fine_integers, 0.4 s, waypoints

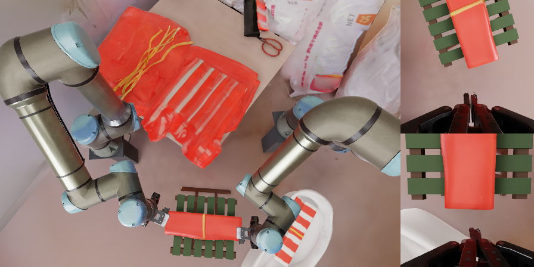R -455 -190 392, 0 0 -100, 99 -16 0, 1. L -325 215 513, 0 -1 -100, -88 48 0, 4. Camera -316 18 1514, 28 -2 -96, -9 -100 -1
-45510,-18957,39243,-23890,-20360,7,147,-32478,21507,51259,16068,-26965,74,427

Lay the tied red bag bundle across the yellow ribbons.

-45516,-18948,39253,-23890,-20363,5,188,-39552,21943,40197,20025,-24239,128,0
